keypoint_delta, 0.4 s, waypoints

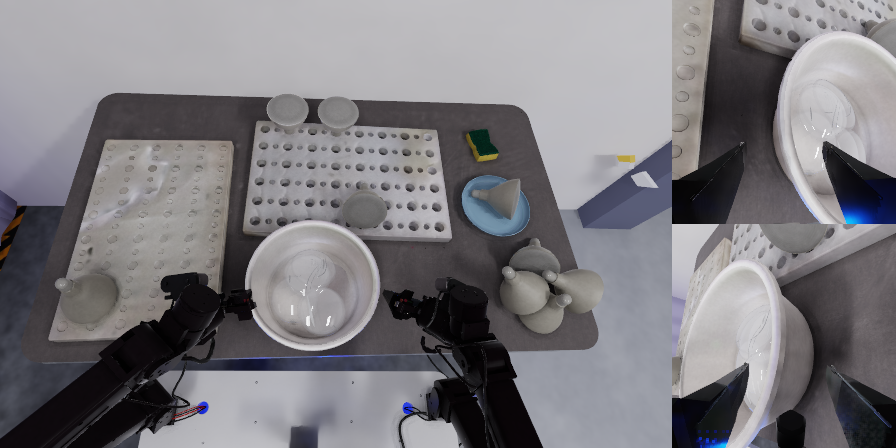R 188 793 216, -58 59 57, 72 69 2, 63. L -153 774 207, 32 73 60, 91 -42 2, 63. Camera 925, 6 90 44, 100 -7 0

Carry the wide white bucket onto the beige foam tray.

R493501511497496498495499498 L507507510494505497502500496
